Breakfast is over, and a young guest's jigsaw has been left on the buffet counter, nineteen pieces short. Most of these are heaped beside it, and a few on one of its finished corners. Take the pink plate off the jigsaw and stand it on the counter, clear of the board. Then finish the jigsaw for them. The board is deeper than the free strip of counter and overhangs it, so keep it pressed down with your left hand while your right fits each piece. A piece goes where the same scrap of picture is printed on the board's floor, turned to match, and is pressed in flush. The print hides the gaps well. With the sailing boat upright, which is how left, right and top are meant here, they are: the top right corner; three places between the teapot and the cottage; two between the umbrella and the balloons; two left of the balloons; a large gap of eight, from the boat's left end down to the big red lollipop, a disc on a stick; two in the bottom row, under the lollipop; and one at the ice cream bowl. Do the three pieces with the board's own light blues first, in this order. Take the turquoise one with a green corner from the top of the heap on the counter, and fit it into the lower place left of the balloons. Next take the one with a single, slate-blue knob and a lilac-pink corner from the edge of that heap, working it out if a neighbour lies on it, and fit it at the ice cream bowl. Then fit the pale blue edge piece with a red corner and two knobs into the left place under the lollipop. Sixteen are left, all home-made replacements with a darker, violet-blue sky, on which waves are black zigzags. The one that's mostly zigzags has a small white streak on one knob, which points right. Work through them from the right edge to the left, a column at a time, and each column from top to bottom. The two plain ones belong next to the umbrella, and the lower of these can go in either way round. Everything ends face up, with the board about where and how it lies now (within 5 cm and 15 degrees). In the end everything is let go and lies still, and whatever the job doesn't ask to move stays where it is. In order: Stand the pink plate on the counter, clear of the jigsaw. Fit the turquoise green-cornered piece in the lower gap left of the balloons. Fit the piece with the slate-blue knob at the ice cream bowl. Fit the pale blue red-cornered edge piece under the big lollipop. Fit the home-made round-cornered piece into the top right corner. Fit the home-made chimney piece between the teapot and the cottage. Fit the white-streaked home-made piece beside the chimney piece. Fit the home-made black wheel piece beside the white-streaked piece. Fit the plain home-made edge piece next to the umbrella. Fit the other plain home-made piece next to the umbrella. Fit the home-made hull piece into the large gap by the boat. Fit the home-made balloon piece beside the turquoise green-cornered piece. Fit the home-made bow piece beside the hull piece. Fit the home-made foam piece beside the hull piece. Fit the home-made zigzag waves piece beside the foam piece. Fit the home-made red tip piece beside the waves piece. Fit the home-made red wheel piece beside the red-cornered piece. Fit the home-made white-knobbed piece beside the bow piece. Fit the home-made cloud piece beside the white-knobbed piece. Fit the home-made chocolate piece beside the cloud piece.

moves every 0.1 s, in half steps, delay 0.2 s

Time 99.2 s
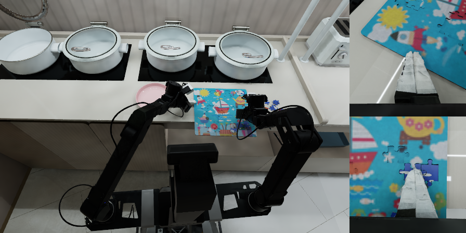C557 R586700387501573568600500497000 L528701403576550541547501412000

R503508497
R500508498
R500508498
R500506498
R500504498
hold
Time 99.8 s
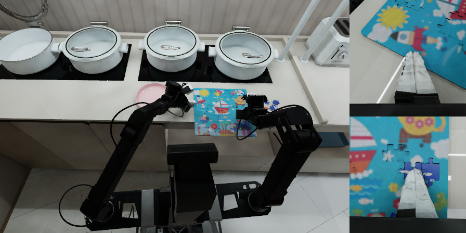C557 R586701387501574567600500497000 L528701403576550541547501412000

hold
R500492500502500500500
R500484500504500499500
R500476500502500500500
R500470500498500500500
R494464489500492500533
R489458475504484501533
R477456434504472499523
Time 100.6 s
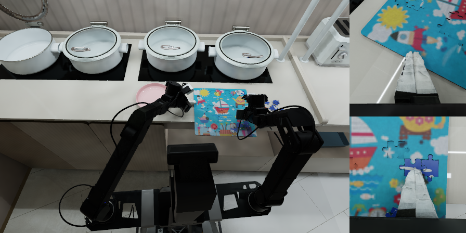C557 R586699385500576565600501499005 L528701403576550541547501412000

R468460399502466498505
R465476394502466500500
R466492409502468500500
R474508433500474500500
